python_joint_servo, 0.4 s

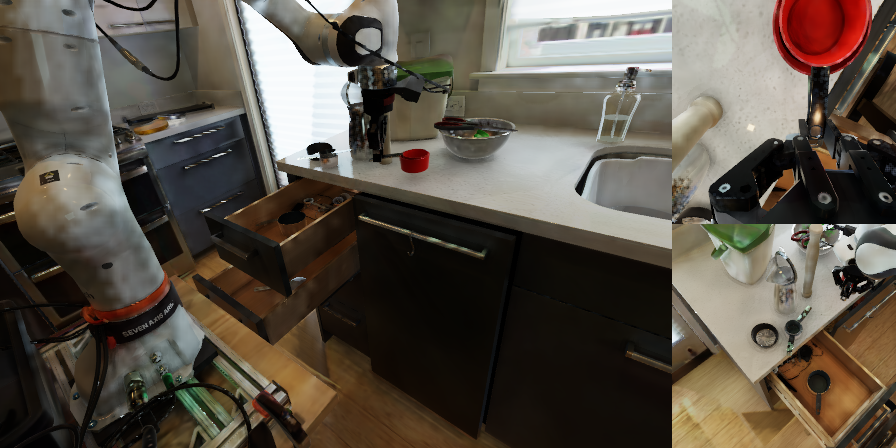R joints -16 14 7 -111 4 126 -125, 602 -82 72, 1 7 -100, -91 -40 -3, 18. Camera -64 -567 365, 61 61 -51, 65 -75 -13
arm.servo_j([-0.273, 0.249, 0.119, -1.933, 0.063, 2.196, -2.188])
arm.gripper.move(0.018)

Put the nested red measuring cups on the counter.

arm.servo_j([-0.293, 0.415, 0.093, -1.701, 0.019, 2.103, -2.219])
arm.gripper.move(0.000)
